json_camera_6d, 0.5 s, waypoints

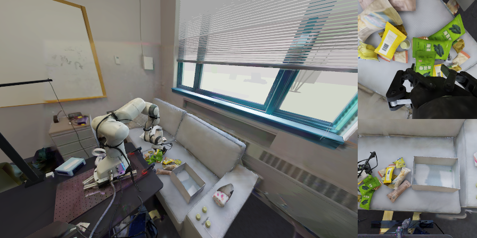R -247 428 1326, -7 90 43, -98 -15 15, 82. Camera 1075, 6 -89 -45
{"arm": {"position": [-0.247, 0.428, 1.326], "rotation": [-0.200, 0.410, -0.890, -0.977, -0.152, 0.149], "gripper": 0.082}}

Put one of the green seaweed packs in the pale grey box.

{"arm": {"position": [-0.247, 0.451, 1.345], "rotation": [-0.200, 0.419, -0.886, -0.977, -0.149, 0.150], "gripper": 0.082}}
